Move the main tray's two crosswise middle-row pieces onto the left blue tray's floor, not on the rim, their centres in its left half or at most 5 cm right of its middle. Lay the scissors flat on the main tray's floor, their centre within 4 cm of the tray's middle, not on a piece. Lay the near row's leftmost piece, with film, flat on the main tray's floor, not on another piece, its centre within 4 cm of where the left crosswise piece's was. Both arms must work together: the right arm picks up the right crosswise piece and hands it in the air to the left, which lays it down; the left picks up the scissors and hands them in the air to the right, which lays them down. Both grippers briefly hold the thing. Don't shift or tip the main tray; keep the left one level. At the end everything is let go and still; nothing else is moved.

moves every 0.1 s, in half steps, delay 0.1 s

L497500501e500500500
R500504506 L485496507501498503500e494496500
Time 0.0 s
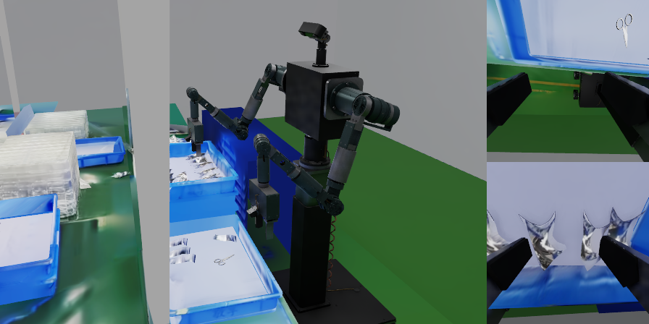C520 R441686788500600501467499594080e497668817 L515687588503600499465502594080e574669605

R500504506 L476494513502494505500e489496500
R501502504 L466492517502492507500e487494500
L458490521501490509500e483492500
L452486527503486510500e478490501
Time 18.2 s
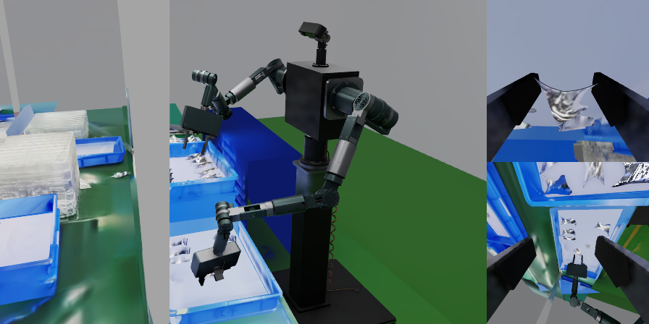C520 R449647683474592471591534524070e476630773 L468733587478591536414500449060e566653584

L500500500500500500507
hold
hold
hold
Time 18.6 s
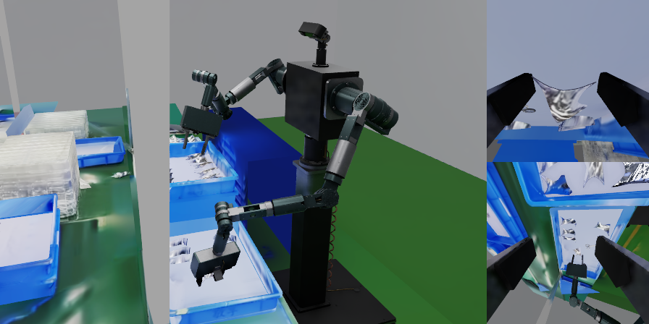C520 R449647683474592471591534524070e476630773 L468733587478591536414499449071e566652584

L500488500
L500476500
L499472502
L500472500
L500474500
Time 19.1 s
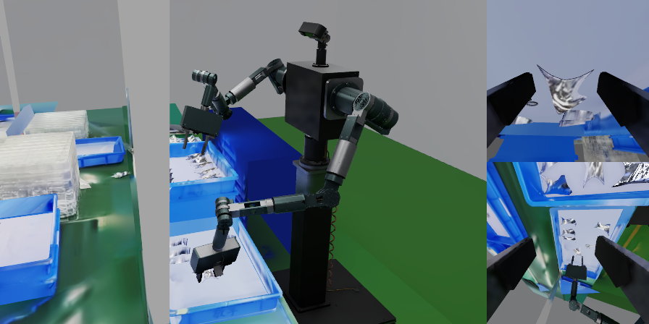C520 R449647683474592471591534524070e476630773 L468729588479591536414499450071e567652583

L500474500
L500476500
L499488497
hold
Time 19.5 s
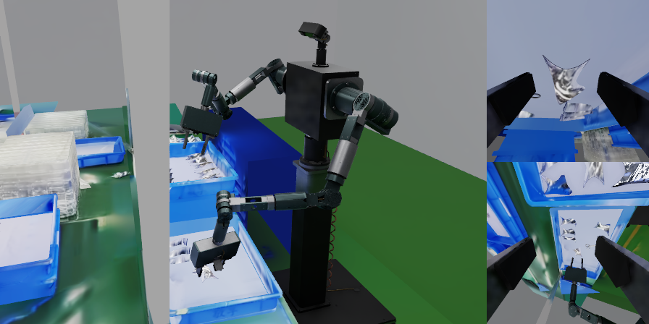C520 R449647683474592471591534524070e476630773 L468724588479591536414499450071e567652582

hold
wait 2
L501500509496508501500e499500502
L504504531486530503500e490498505
L505506555477558504500e480494508
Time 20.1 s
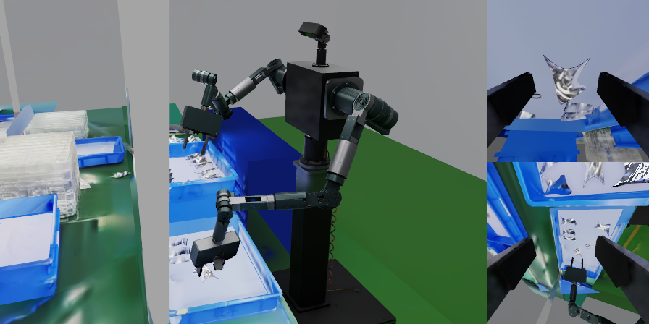C520 R449647683474592471591534524070e476630773 L469724589480592534411497455071e567651582

L510508572469578504500e470490512
L512506583464592504500e466490517
L516506585464598504500e465488519
L516502578469596504500e468488518
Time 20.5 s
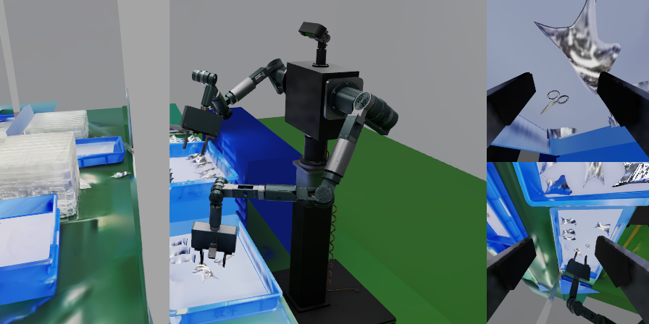C520 R449647683474592471591534524070e476630773 L471726604494598519402491517071e561650584

L516500566472584500500e470490519
L512500549477564498500e475492516
L508500531487540500500e486494510
L502500511496514501500e497498501
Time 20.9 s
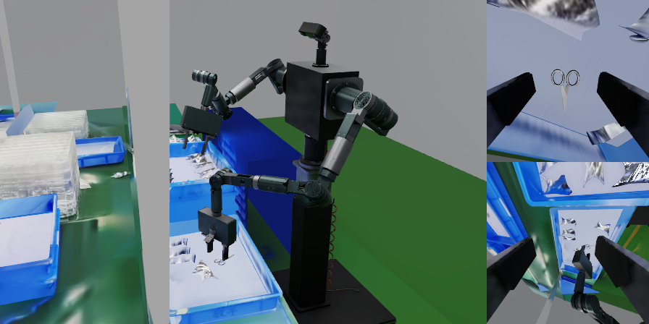C520 R449647683474592471591534524070e476630773 L474726618500600501427499569071e555648588

hold
hold
hold
hold
L503512499500500500491
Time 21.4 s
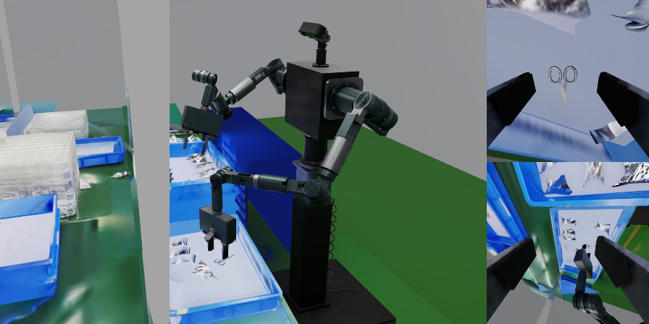C520 R449647683474592471591534524070e476630773 L474726618500600500430500572071e555648588

L504524495500500500491
L507526494
L506522496e515528518
L504524499e514530524
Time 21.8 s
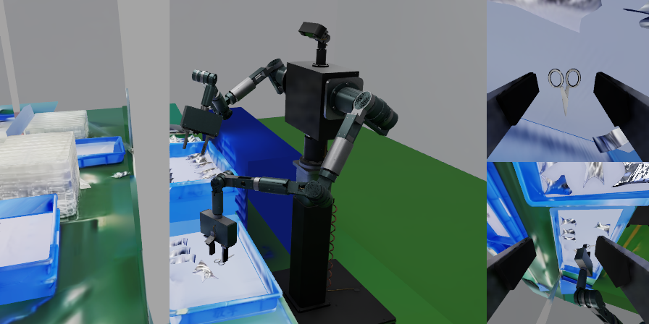C520 R449647683474592471591534524070e476630773 L475730617500600499430500571063e556649589

L502528505
L501520503
L500512500
L500510500
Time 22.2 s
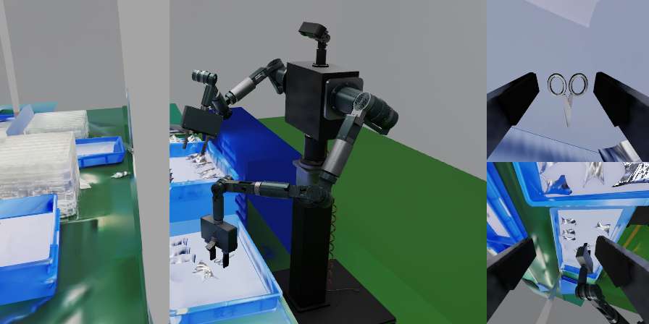C520 R449647683474592471591534524070e476630773 L475734617500600500430500571063e557653592

L502506501502498501460e505510510
L502502501502498501460e505510508
L500500500500500500460
L500500500500500500460
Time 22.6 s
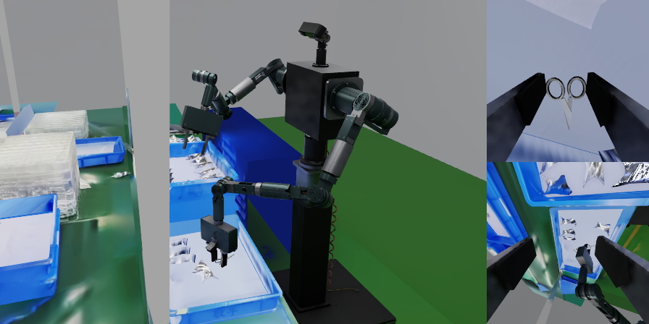C520 R449647683474592471591534524070e476630773 L475735616500600500429500571045e558654593

L499504504502500501460
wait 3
L500490500
L500478500
L498472499
L498472499
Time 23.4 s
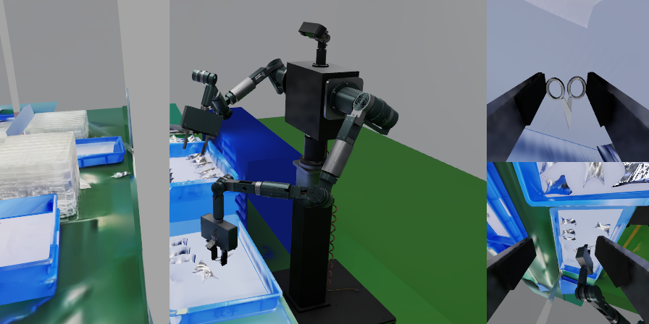C520 R449647683474592471591534524070e476630773 L475732617500600500430500571045e558653592

L500472500
L500472500
L498472499
L497478501
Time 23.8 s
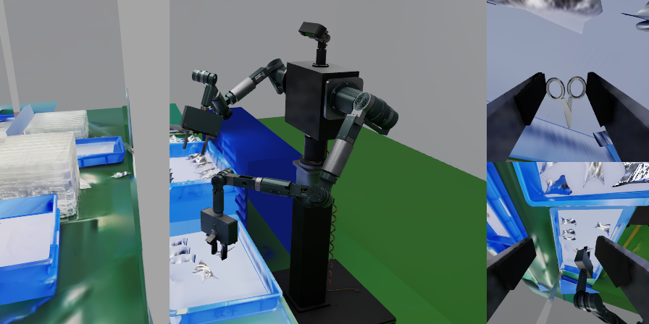C520 R449647683474592471591534524070e476630773 L475726617500600500430500571045e558652591

L498490499
hold
hold
hold
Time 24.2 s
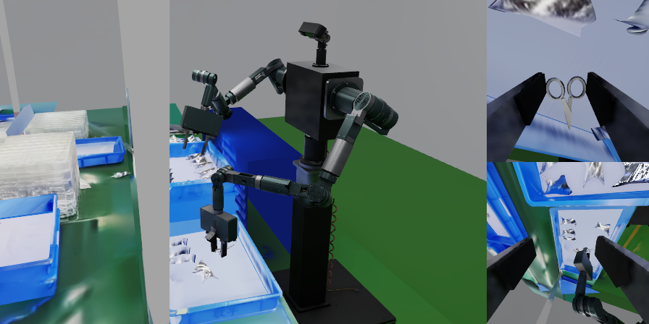C520 R449647683474592471591534524070e476630773 L475724617500600500430500571045e557652591

hold
L496498505499498502490e499500502
L488486515501494504490e494498504
L477472528504486506490e486494508
L465458538505480508490e478488513
L456444550505476510490e473486516
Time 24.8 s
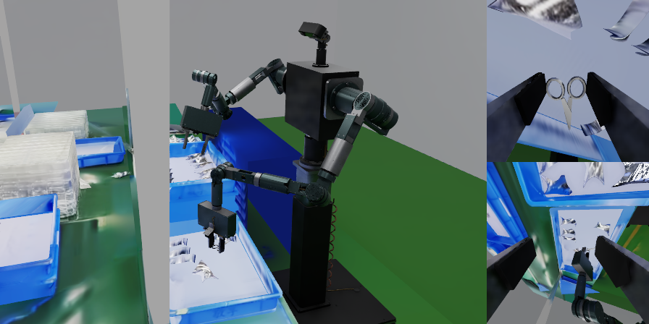C520 R449647683474592471591534524070e476630773 L472720620496600501424496565045e555651592

L450432561506472513490e469482521
L447422568510468514490e466480522
L450416573512466513490e466476524
L450408578514466514490e463474525
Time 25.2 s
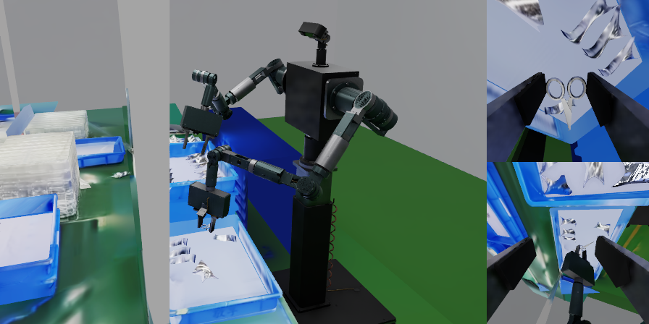C520 R449647683474592471591534524070e476630773 L461705634486599505412485544045e549647596

L454404579516466514490e465472526
L460402579516466514490e465470526
L465404579517466512490e464468527
L472406577517468511490e466468528
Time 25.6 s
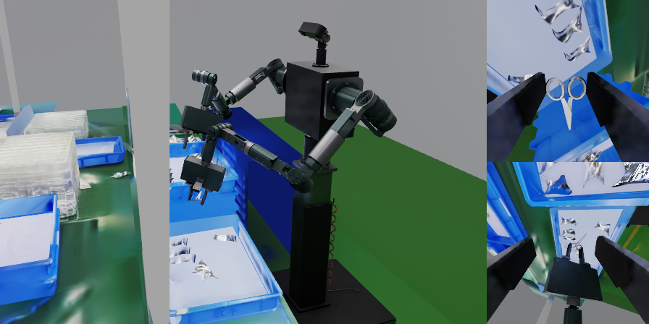C520 R449647683474592471591534524070e476630773 L451684651473596512405472516045e541641601

L478412571516472508490e471470528
L484420562516476508490e474472525
L488430555514478507490e480476520
L492444544513482505490e483480517
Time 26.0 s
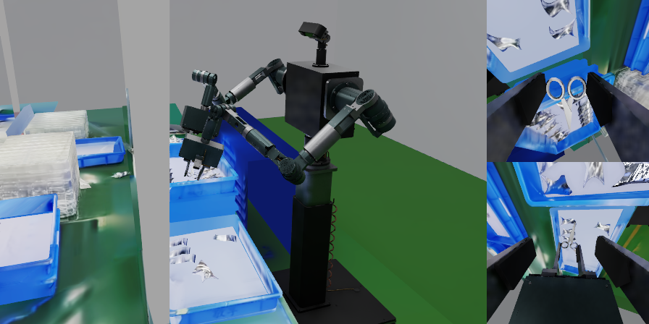C520 R449647683474592471591534524070e476630773 L447666665464592517407465491045e535635606

L497460533509488503490e489486513
L498476518504494501490e493490508
L499492508e497496503
L499498502
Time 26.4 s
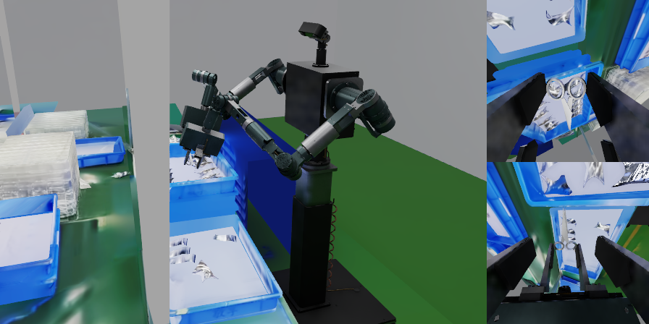C520 R449647683474592471591534524070e476630773 L446658671461590519408464482045e533632609

hold
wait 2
L505490504502498501490
L509480505502496501490
L508480507500496500490
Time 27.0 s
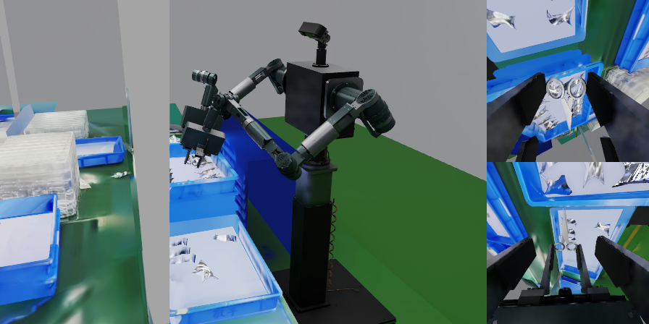C520 R449647683474592471591534524070e476630773 L447657672461590519409464481045e533632609

L506478507
L507476509e496500516
L507474509e496500518
L504480508
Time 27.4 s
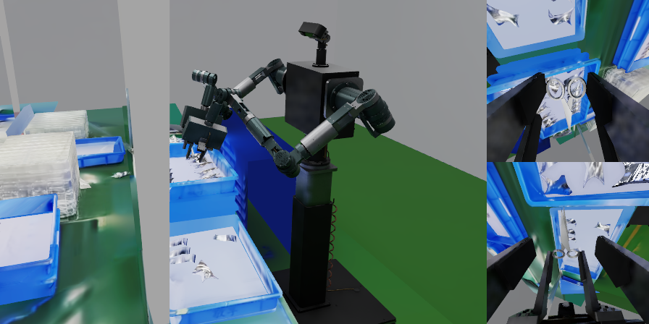C520 R449647683474592471591534524070e476630773 L449652673461590518409464479045e532630611

L501494503
hold
hold
hold
R500498500500502500460
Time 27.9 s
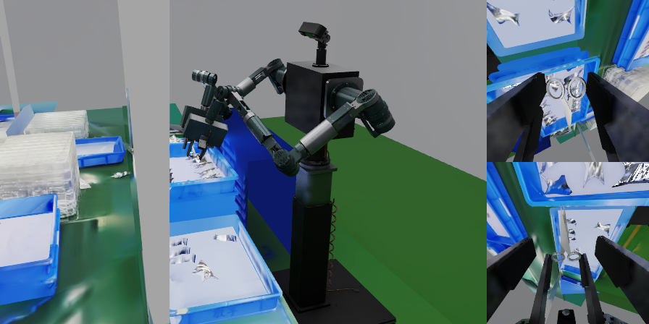C520 R449647683474592471591534524070e476630773 L449650674461590518409464480045e531630612

R500498500500500500460
R500500500500500500460
R498500499500500500466
R500500500500500500484
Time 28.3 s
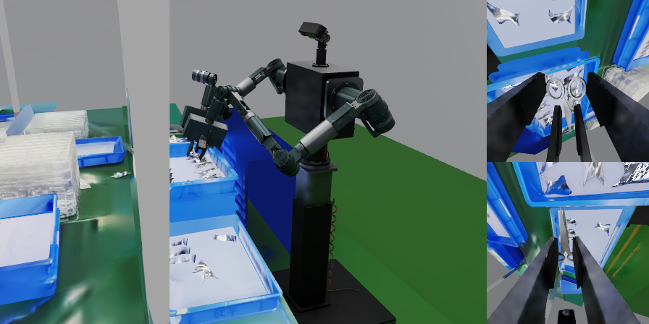C520 R449647683474592471591534524013e476630773 L449650674461590518409464479045e531630612

R500500500500500500491
R500500500500500500491
R500500500500500500491
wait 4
L500500500500500500536
L500500500500500500536
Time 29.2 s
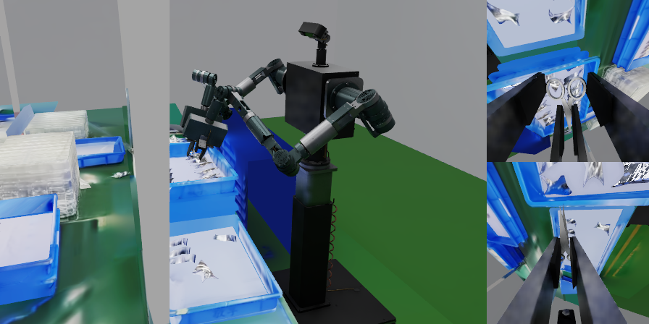C520 R449647683474592471591534524010e476630773 L449650674461590518409464479049e531630612

L500500500500500500526
hold
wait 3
L505490498
L510478495
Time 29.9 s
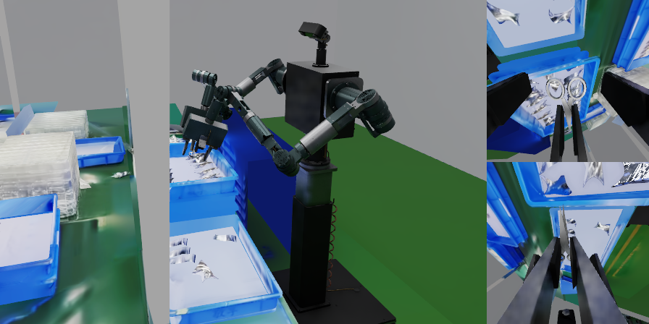C520 R449647683474592471591534524010e476630773 L449650674461590518409464480080e531630612

L510474495
L508474495
L508474495
L510474495
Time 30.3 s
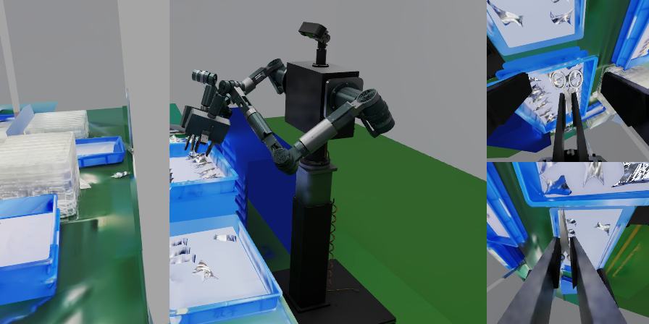C520 R449647683474592471591534524010e476630773 L452645673461590519409464480080e531628612

L508482496
L501492498
L500500500
hold
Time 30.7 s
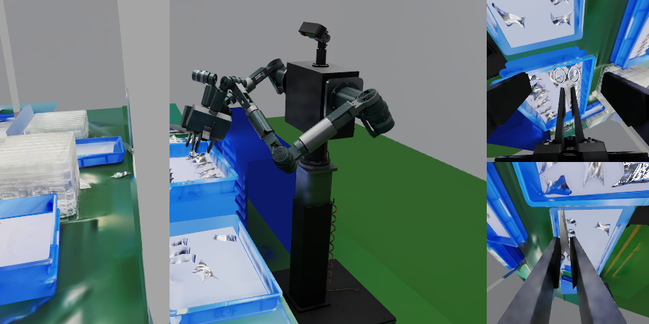C520 R449647683474592471591534524010e476630774 L453641672461590519409464480080e530627611

hold
R493514512500500494491e498510512
R476552549499496480491e495538543
R456594597497494467491e497570584
R446624642494494459491e503588620
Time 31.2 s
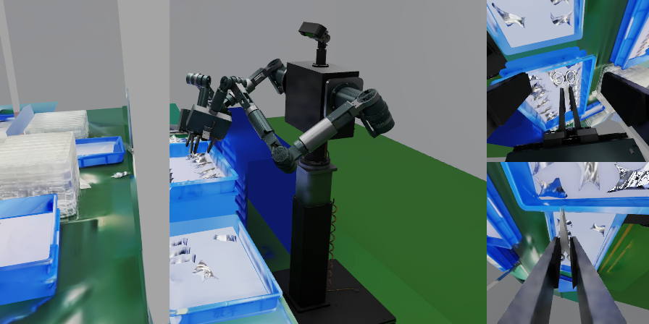C520 R446653689484594469593525527010e476635781 L453641672460590519409464480080e530627611

R446634678489494460491e515594646
R446630706486496467491e530586664
R455610711483498477491e540568664
R466582698486500486491e542546647
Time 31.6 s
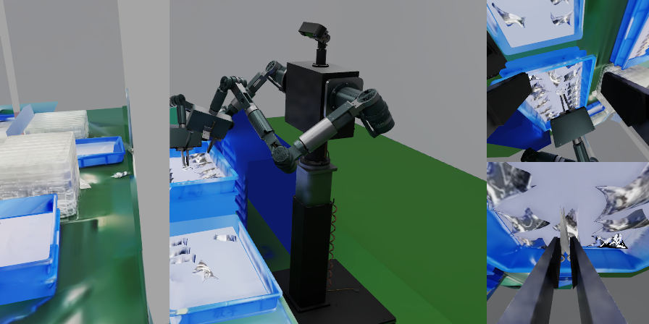C520 R434680727511591460595502532010e479652809 L453641672460590519409464480080e530627611

R478554660492502493491e537524616
R488530598e524510568
R494512538e509504527
R499502508
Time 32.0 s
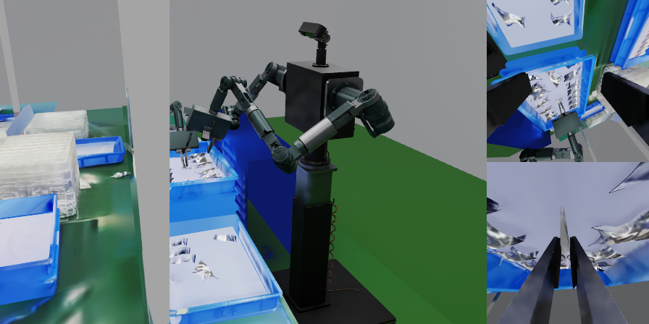C520 R430690755516588455595499531010e486658831 L453641672460590519409464480080e530627611

hold
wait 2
R501512498497498501491
R501524498
R503528499
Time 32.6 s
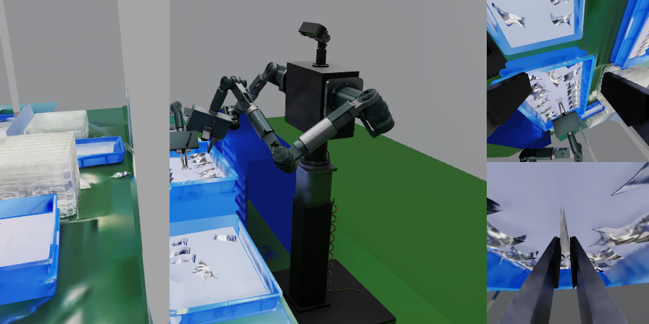C520 R430691755515587453595500532010e486659831 L453641672460590519409464480080e530627611

R502528501
R502528501
R501528498
R503522499
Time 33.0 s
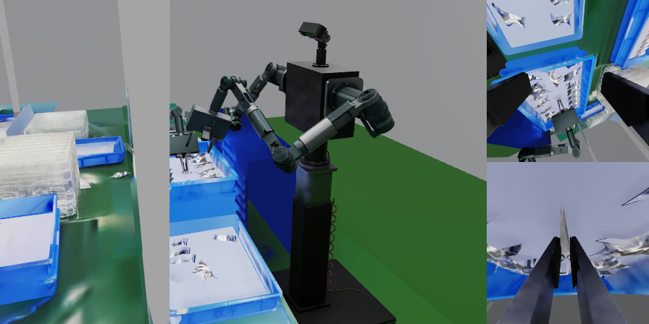C520 R430696755515587453595501532010e488660832 L453641672460590519409464480080e530627611

R502514501
R500510500
R500506500500500500518
R502502501500500500518
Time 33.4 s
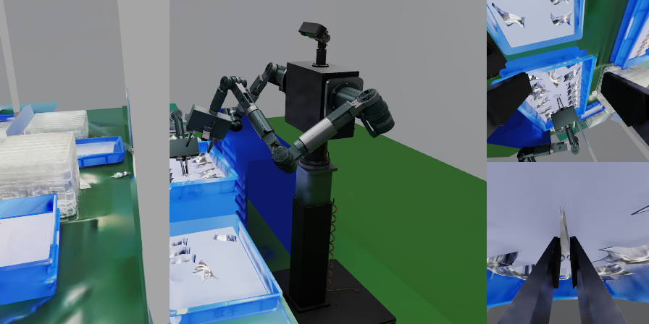C520 R430699755516587453595500532015e489661832 L453641672460590519409464480080e530627611

R502500501500500500507
hold
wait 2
R500488500
R500476500
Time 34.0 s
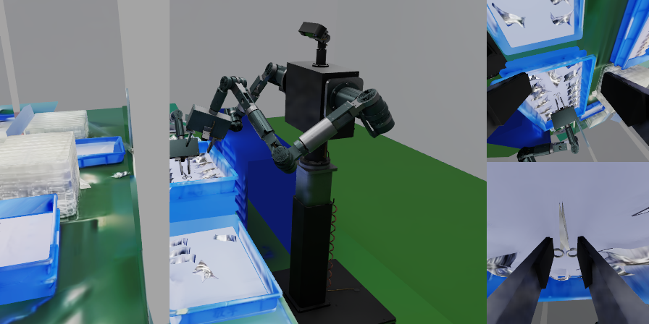C520 R431700755516587453595500532027e489661832 L453641672460590519409464480080e530627611

R498472499
R498472499
R498480499
R498480499500500500540
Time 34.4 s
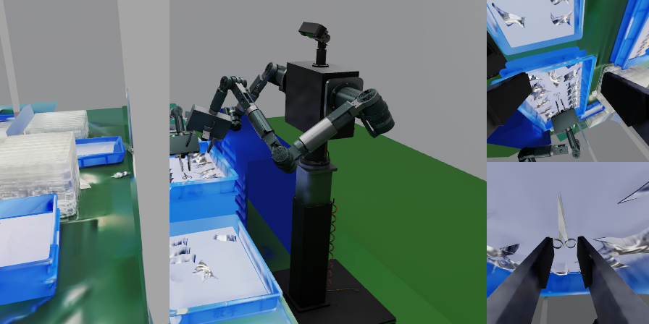C520 R431695755516587453595500532027e488660831 L453641672460590519409464480080e530627611

R500474500500500500540
R498472499500500500527
R498472499500500500509
R498472499
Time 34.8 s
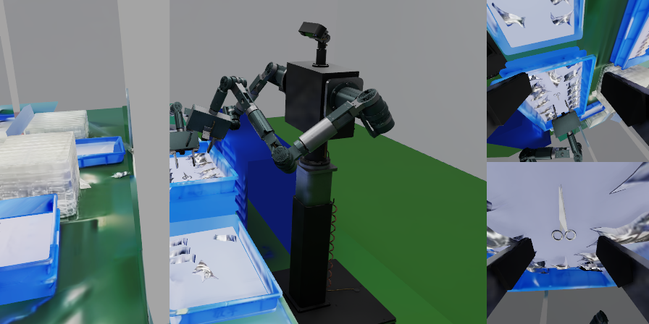C520 R431690755516587454595500532074e486659831 L453641672460590519409464480080e530627611

R498472499
R500480500
R500492500
hold
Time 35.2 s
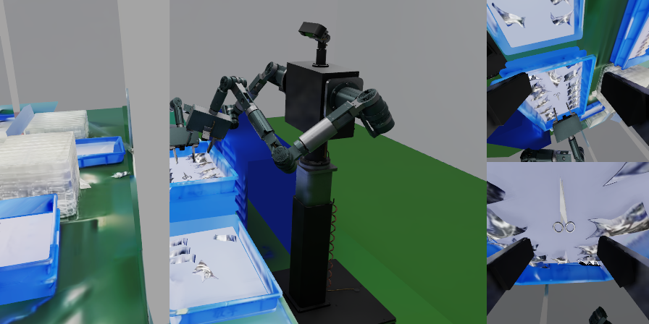C520 R431685755516587454595500532075e485657830 L453641672460590519409464480080e530627611

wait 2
R501506479503500499500e495500483
R510522425510496497500e485496437
R526532365519488501500e476486385
R542526328527480508500e473470352
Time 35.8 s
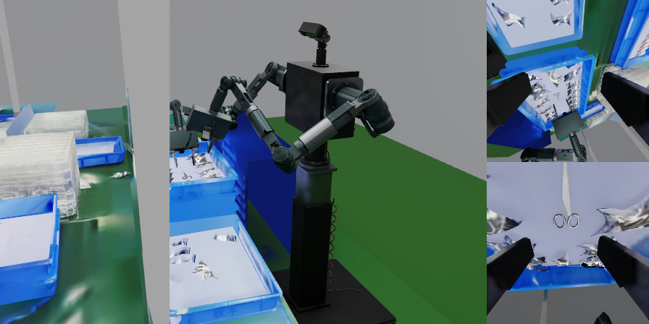C520 R432688744517590459594497534075e483656822 L453641672460590519409464480080e530627611

R548510328531476515500e478454345
R543498358527478518500e489450368
R527490410518486515500e497464416
R511490464506494507500e500484466
